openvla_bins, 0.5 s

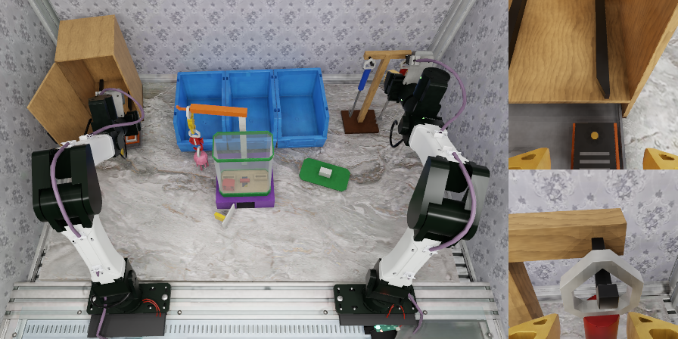R 392 -255 945, 3 -72 70, 100 3 -1, 35. L -391 -154 1059, -13 -40 91, 99 -15 8, 48. Camera 943, 0 -49 -87

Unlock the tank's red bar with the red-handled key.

128 128 128 128 128 128 98 128 128 128 128 128 128 132
